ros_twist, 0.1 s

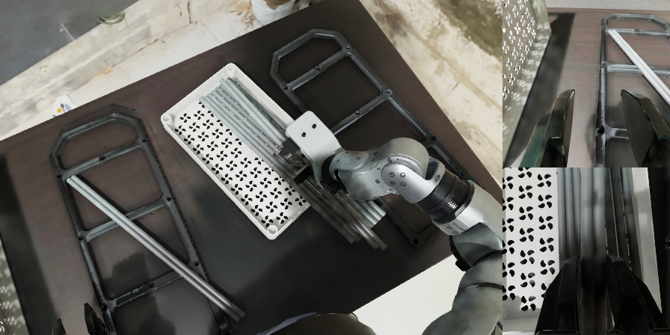R 308 -173 78, 55 14 -82, 21 -98 -2, 17. L 240 228 118, 92 3 -39, 4 -100 0, 36. Camera 126 14 729, 31 -16 -94, -46 -89 0

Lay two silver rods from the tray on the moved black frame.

right_twist: {linear: {x: -0.009, y: -0.124, z: 0.000}, angular: {x: 0.08, y: 0.00, z: -0.08}}
right_gripper: {position: 0.000}
left_twist: {linear: {x: 0.000, y: 0.000, z: 0.000}, angular: {x: 0.00, y: 0.00, z: 0.00}}
left_gripper: {position: 0.036}
